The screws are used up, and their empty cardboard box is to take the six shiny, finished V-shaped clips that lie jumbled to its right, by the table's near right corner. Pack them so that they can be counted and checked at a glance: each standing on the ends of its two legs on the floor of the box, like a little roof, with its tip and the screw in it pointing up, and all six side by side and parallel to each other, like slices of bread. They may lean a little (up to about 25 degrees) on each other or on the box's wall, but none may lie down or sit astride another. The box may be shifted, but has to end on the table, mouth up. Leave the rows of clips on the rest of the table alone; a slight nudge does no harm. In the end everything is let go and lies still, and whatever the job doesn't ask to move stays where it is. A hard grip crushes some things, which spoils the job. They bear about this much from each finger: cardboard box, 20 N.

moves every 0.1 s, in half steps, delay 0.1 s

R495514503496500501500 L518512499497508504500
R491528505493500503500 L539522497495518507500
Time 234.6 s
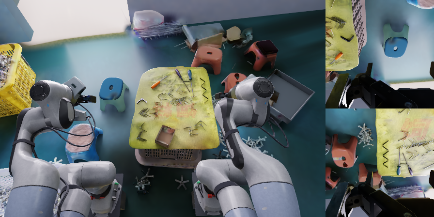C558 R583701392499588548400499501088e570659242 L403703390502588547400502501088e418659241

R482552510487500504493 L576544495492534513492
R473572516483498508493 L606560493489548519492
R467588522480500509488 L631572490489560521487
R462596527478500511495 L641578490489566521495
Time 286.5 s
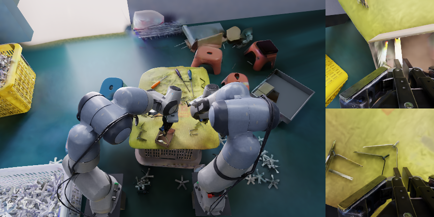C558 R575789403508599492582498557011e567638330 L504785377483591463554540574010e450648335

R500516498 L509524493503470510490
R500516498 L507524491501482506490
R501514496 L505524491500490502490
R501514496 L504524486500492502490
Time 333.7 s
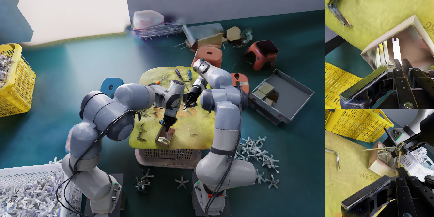C558 R536769417444520419431435532002e573688379 L506781383481590461582536544010e451651339

L506530503518416533500
L508526503520412533500
L508524499516430527500
L511524495512448518500
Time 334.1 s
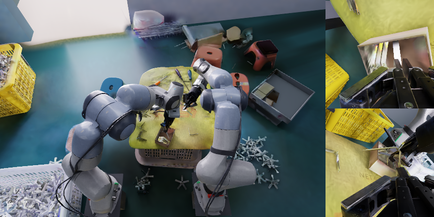C558 R536769417444520419431435531002e573688379 L505785383481590461554543572010e452652340

L511524491507468507500
L511524491506480501500
L510524489504486499500
L506524487502488498500
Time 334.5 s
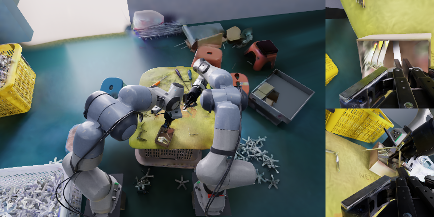C558 R536769416444520419431435532002e573687379 L505787383480590462541543580010e453653340

L506522485502490498500
L506520487503490496500
L508516487503490496500
L508512489503490496500
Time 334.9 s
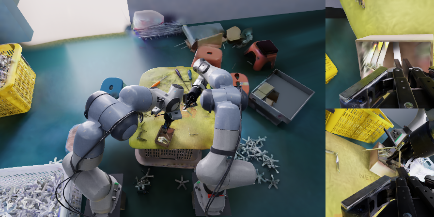C558 R536769416444519419431435532002e573687379 L505789383480590461540544581010e454653340

L510510489503490496500
L510510489503490496500
L510510489503490496500
L508508489501492496500
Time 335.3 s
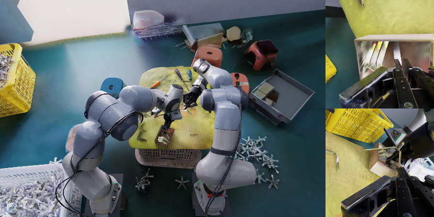C558 R536769416444519419431435532002e573687379 L505789382481590462539543581010e454653340

L505504493
L503500494
L503500494
L503500494
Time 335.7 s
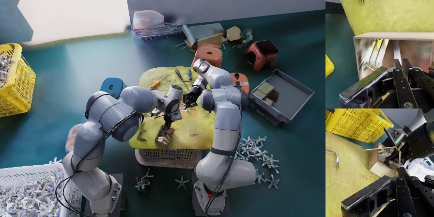C558 R536769416444519419431435532002e573687379 L506790382482590461537543583010e454653340

L503500494
L501500494
L501500494
L501500496
L501500496
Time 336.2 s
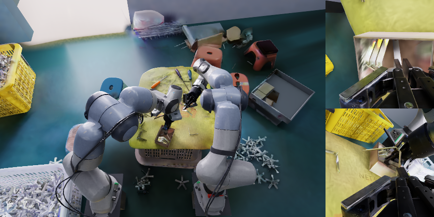C558 R536769416444519419431435532002e573687379 L506790382483591462537542583010e454653339

hold
hold
L500500498500500502504
hold
hold
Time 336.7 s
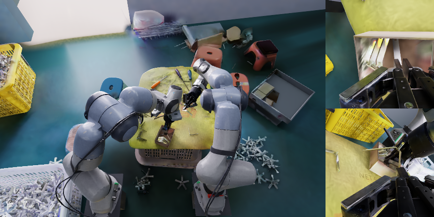C558 R536769416444520419431434532002e573687379 L506790381483591461537542583012e454653339

hold
L501496508
L500496512
L500496512
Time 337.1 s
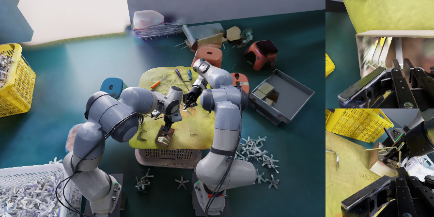C558 R536769416444520419431434532002e573687379 L506791380483590461537543583014e454653339

L500496512
L499496510
L497496510
L493496503
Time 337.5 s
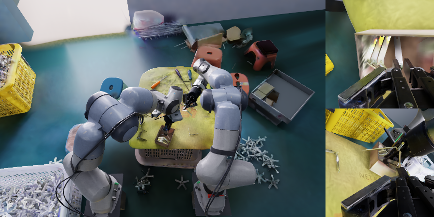C558 R536769416444520419431434532002e573687379 L506790381483591462537542583014e454653339

L492494497
L491492489
L490490484
L488488482
L487488478
L487488478
L487488478
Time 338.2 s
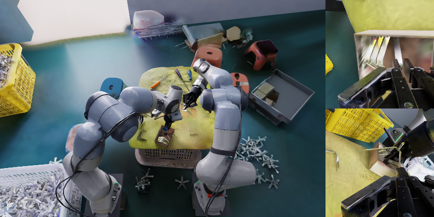C558 R536769416444520419431434531002e573687379 L506790381483591462536542583014e454653339

L489488480
L489488480
L490484482
L492482487
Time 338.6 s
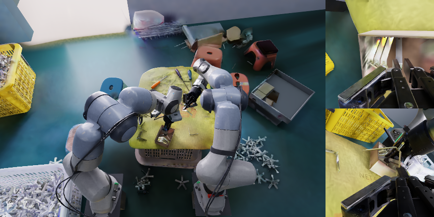C558 R536769416444520419431434531002e573687379 L505789379483591461536542583014e453652338

R489500490 L495470493
R478500481500496500498 L496460497
R463498462498494502498 L498438500
R450496451498490502498 L498422502
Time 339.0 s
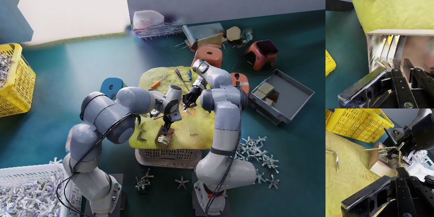C558 R535769415445519419431435531002e572687379 L505785378484591461536542583014e451649336

R444496442498490502498 L503392508508504497500
R440494437498490502498 L510370516515506492500
R442492437498490502498 L532370533543510480517
R444492438495492503498 L550380547565512469517
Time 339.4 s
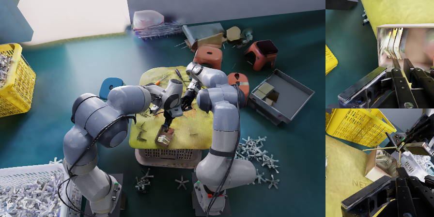C558 R527770408449518416430434528002e568683377 L507770379487593465538537584014e445644330

R452492443497492504498 L559420551575514466522
R457492449497494504498 L562452545575514466508
R465492461 L552490536560512474505
R474492470498498502498 L546512533547510480500
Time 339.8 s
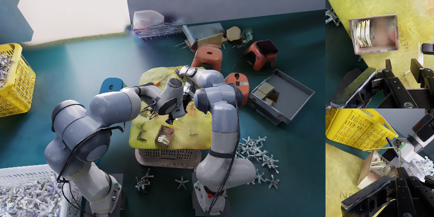C558 R519770399454516413429434526002e564679376 L517756387503600501546498589036e436637318

R484492484 L531518525528506490500
R491492493 L519514521515504496500
R494494499 L514506516508504499500
R496494501 L512504516506502501500
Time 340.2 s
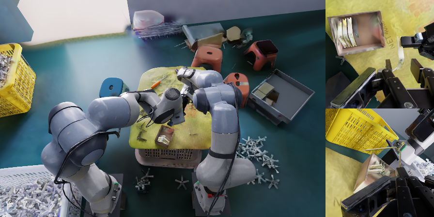C558 R517770396455515412429434525002e563678375 L520758389509599514548483586037e434636315

R496494501 L512504516
R496494501 L512504516
R496494501 L510504514
R496494501 L511506510
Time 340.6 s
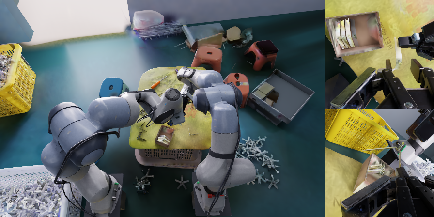C558 R517770396455515412429434525002e563678375 L520757390509598516548481586037e434636315

R498496502 L509506509
L509506507
L507504507
L503502507
